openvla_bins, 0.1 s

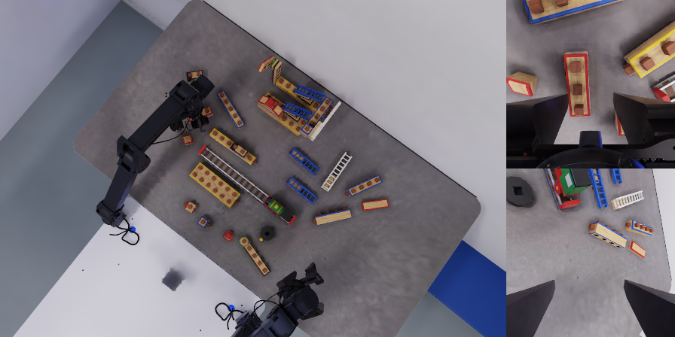R 163 324 1311, 34 -45 82, 69 -48 -55, 76. L -195 -196 1489, 4 13 99, 30 94 -14, 49. Camera 1526, -1 -13 -99

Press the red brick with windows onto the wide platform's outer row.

128 128 128 128 128 128 221 127 127 129 128 128 127 142
